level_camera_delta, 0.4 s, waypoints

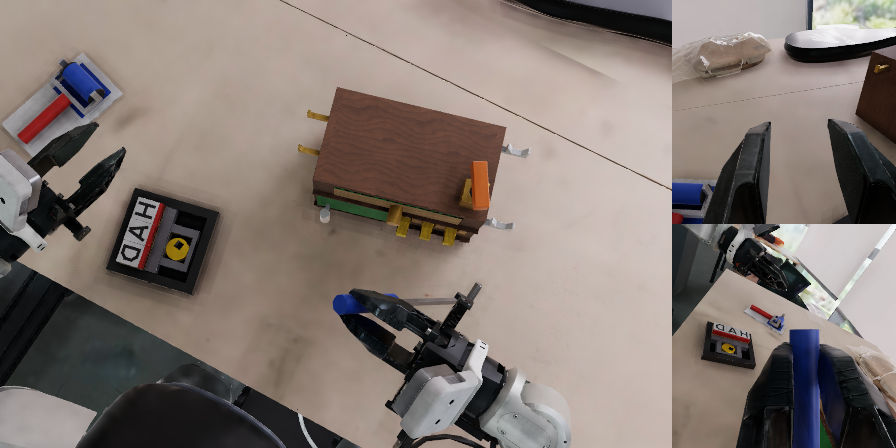R 19 653 57, -84 0 54, 47 -50 73, 16. L -216 689 209, 66 13 74, 74 -1 -67, 31. Camera 832, 0 98 19, 100 0 0

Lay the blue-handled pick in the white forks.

R500500500500500500484 L556497452525552486499
